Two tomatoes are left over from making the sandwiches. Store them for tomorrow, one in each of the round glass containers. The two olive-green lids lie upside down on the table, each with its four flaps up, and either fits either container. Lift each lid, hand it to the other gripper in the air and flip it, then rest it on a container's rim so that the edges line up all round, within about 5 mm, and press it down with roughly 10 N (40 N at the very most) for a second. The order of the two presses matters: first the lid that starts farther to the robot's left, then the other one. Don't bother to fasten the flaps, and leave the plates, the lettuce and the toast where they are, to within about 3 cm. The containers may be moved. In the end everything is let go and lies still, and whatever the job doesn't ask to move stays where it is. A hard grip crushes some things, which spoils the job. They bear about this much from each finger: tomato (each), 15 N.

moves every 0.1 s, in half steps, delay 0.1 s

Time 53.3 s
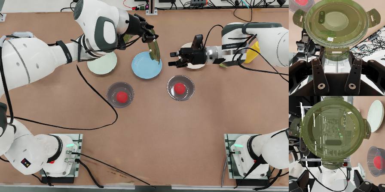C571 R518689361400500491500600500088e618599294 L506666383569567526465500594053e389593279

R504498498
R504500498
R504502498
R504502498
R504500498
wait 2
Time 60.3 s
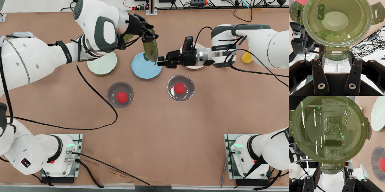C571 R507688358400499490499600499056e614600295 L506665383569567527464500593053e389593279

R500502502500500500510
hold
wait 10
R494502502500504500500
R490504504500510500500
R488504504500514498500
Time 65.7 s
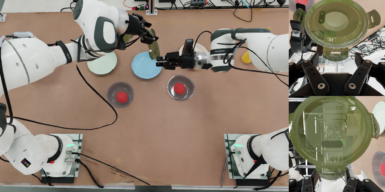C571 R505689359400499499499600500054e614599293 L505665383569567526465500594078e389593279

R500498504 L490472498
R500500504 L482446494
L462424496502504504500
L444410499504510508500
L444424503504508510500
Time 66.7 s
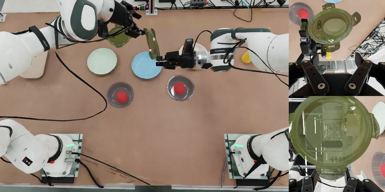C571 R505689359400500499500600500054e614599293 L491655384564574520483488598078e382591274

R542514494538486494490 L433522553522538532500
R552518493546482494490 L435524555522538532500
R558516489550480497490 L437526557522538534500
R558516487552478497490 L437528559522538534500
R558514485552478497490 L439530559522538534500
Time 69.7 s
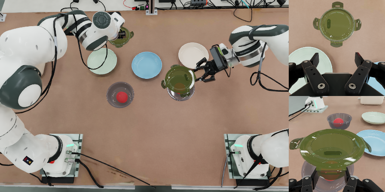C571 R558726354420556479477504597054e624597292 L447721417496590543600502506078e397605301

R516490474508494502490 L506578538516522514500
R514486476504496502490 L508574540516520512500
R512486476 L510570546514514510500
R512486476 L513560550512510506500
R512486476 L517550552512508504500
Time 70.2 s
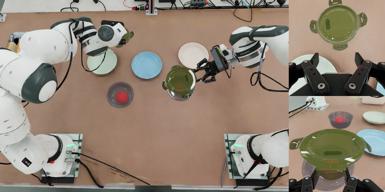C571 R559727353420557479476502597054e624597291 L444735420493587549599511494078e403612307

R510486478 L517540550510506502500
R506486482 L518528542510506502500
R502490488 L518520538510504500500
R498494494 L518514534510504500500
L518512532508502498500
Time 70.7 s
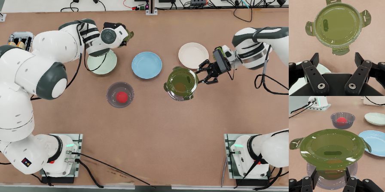C571 R561725350420556479475500597054e625595288 L444743425492586550599513492078e406618312

R496504502 L516514530508502498500
R496506504 L516514530508502498500
R498506504 L516516532508502498500
R498506504 L516514530508502498500
R498506504 L516510526506502498500
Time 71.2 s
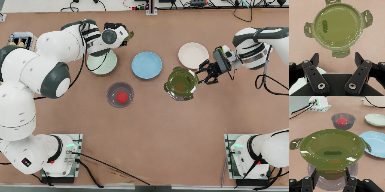C571 R561725350420556479475500597054e625595288 L444745427492586551599514491078e407620313

R498506504 L516506524506502496500
R498506504 L516502522506500496500
R498506504 L516500520506500496500
R498506504 L516500518506500496500
R498506504 L516500518506502496500
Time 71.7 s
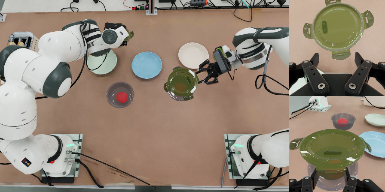C571 R561725350420556479475500597054e625595288 L445746428492586551599514492078e408622314

R498504504 L514502514506502498500
R498502504 L508502512
L504502508
L502498504
hold
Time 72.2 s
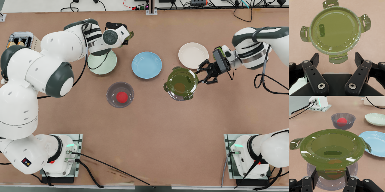C571 R561726350420556478474501597054e625595289 L446747430494585553599513491078e409623315

L500496496
L500496496
L498498496
L498498496
L496498496
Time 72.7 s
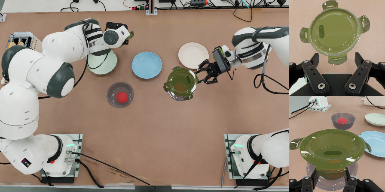C571 R561726350420556478474501597054e625595289 L446747430493584554599513491078e409624315

L496498496
L496498496
L498500494
L498500494
L498500494
L498500494
L498500494
L498500494
L498498496
L498498496
L498498496
L500496496
L500496498
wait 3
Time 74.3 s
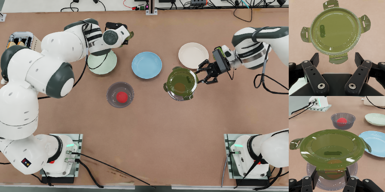C571 R561726350420556478474501597054e625595289 L446746430493584553599513491078e409623314

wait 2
R500506498
R500512498
R500516498
R500522498502500498490
R500526500
R500530502
R500534504
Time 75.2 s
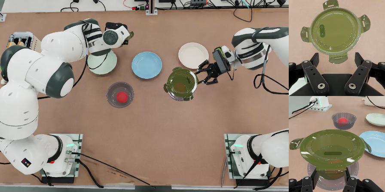C571 R561726350420556478473500596054e625595289 L446746430494584553599513491078e409623314

R500538506
R500538506
R498540508502504496490
R498540510502504496490
R496536512502504496490
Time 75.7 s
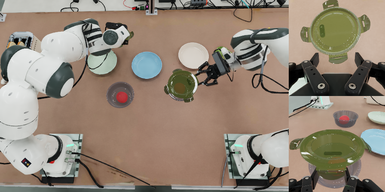C571 R562729349421557477473500596054e624596291 L446746430494584553599513491078e409623314

R494536512
R492538512
R492536512
R492538512502506498490
R492540514502504496490
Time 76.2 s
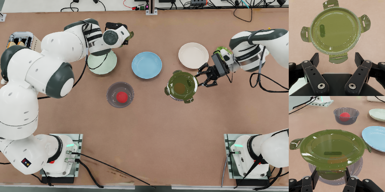C571 R562732348422558477472500596054e623597292 L446746430493584553599513491078e409623314

R492538514502504496490
R492538514502504492490
R492538516504504488490
R492536516504504488490
R494534514506504478490
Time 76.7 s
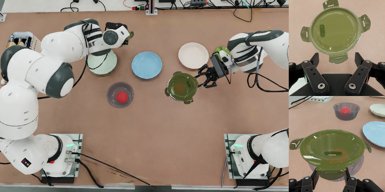C571 R563736349424561478473500596054e622598293 L446746430493584553599513491078e409623314

R498536512508504468490
R500534510510506456490
R502528504511504450490
R500514500508504460490
R502506498510504460490
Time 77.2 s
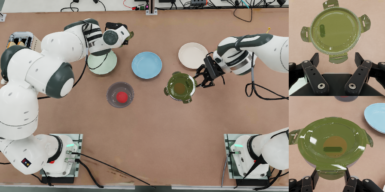C571 R564743351439577483473500596054e619597292 L446746430493584553599513491078e409623314

R512506498512504456490
R518506498512506454490
R514504496512506456490
R508504496510506466490
R508506496510504476490
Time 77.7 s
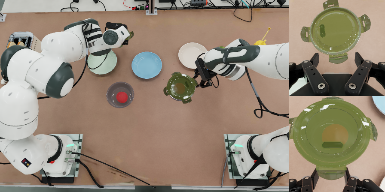C571 R566745352465593489473501596054e617596287 L446746430493584553599513491078e409623314

R508510498506504486490
R508514498504504492490
R506510500502504496490
R504510500502504496490
R504508502
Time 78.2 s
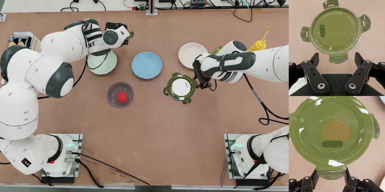C571 R566746351469595491473501596054e616596286 L446746430493584553599513491078e409623314

R502508502
R502508502
R502508502
R502508500
R500506500
R500504500
hold
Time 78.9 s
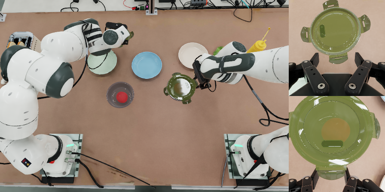C571 R567747351470595492474500597054e616596286 L446746430493584553599513491078e409623314

hold
R500504502
R500504502
hold
hold
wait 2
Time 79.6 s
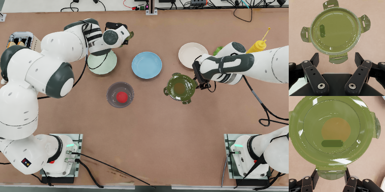C571 R567747351471595492474500597054e615596286 L446746430493584553599513491078e409623314

R500498504
R500498504
R498498504
R498498504
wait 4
R500500500500500500520 L500504500492498498500
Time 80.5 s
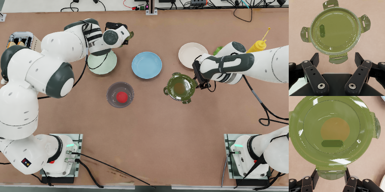C571 R567747351471595492474500597054e615596287 L446746430493584553599513491078e408623315

R500500500500500500520 L500506498486496496500
R502474500500500500520 L500510498474492494500
R506450500500500500513 L498510500468488492500
R500424496500500498460 L498510500462486490500
R494400490500502496460 L500512500458486488500
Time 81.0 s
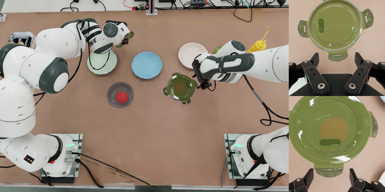C571 R567745353472596492473500596072e616595285 L446748429493592539599510495078e403624319

R466412476504502488460 L504516500458488490500
R440432463506502482460 L508520502460488490500
R432460457506502480460 L514520502470490492500
R418480453506500478469 L516524502472490492500
R414490457506500474484 L516524500472490492500
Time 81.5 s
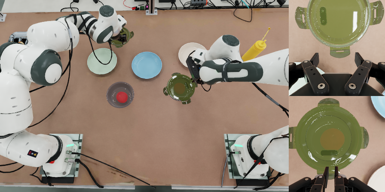C571 R560735351483598495474500597008e619593280 L444749429496598517600504500078e396629325

R426494465506502476500 L516522498474492492500
R430510473504502478500 L514528502478492492500
R438524479504502480500 L512538502480494494500
R456540486502500486500 L510548502486496496500
R470552490500500490500 L512554502492498496500
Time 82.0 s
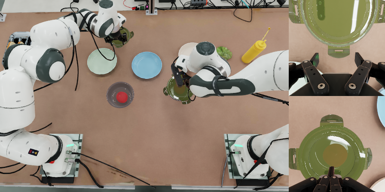C571 R547735346497600500474499597000e614594280 L445753428498600502600501505078e395636330

R484540494 L514540500
R490524498 L514524498
R490508498 L512508500
R492498498 L512498500
R492496496 L510496498
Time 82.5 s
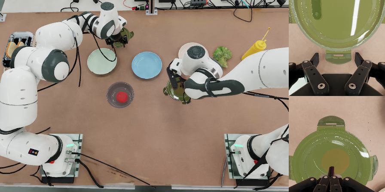C571 R545741346501600499474501597000e609597285 L445759429499600500600501505078e396642332

R494496494 L510500496
R496498494 L506500496
R500498496 L504502498
R504498498 L502502498500500500460
R506498500 L502502498500500500460
